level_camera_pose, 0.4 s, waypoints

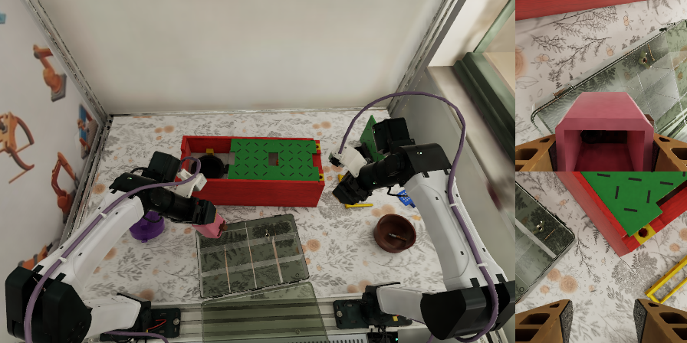R 217 645 375, -40 88 28, 62 3 79, 41. L -136 732 328, 53 84 10, 83 -50 -24, 54. Camera 879, 1 84 54, 100 -1 0
R554661344460588528562503579041 L466683332553584510583450476054

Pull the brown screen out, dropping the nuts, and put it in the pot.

R542665340455583533575515565046 L466683332553584510583450475013
